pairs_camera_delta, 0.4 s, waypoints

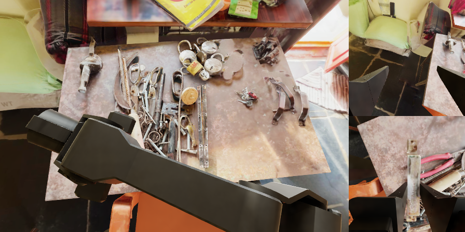R -164 101 438, -28 25 93, 28 -90 33, 16. L -480 120 256, -33 -44 83, 91 -39 15, 86. Camera 564, 1 -34 -94

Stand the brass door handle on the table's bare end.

R: position x=-99 y=+61 z=+7 rotation rx=-0.1 ry=-2.9 rz=-8.3 grip=-16 | L: position x=+0 y=+0 z=+0
